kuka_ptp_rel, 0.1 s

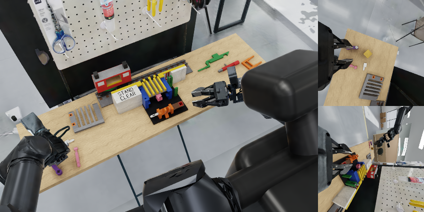R joints 6 -22 12 -105 -8 11 49, 421 -74 209, 42 87 -27, 90 -43 1, 35. L joints -35 72 -49 -86 116 47 41, 442 466 176, 32 9 -94, 30 -95 1, 37. Camera -75 335 1080, 50 -26 -83, -45 -89 0

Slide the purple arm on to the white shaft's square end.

R: PTP_REL {A1 0.05, A2 0.28, A3 -0.21, A4 0.55, A5 -0.56, A6 -0.40, A7 0.21}
R: GRIP(35.7)
L: PTP_REL {A1 -0.71, A2 -0.56, A3 -0.14, A4 1.65, A5 -0.09, A6 1.20, A7 -0.11}
L: GRIP(36.8)
